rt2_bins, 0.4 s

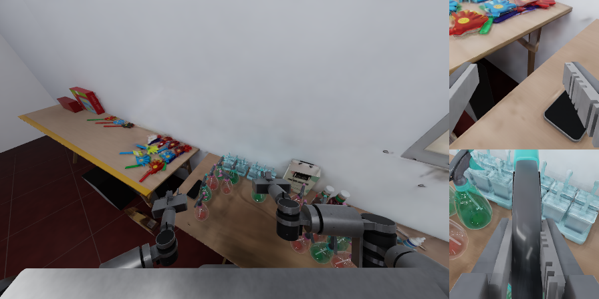R 529 -201 305, 81 0 -58, 0 -100 0, 12. L 507 278 218, 90 24 -37, 26 -96 0, 47. Base. Camera 78 0 895, 75 0 -66, 0 -100 0

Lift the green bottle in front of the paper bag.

0 115 171 161 127 127 185 255 128 128 128 128 128 128 104 128 128 128
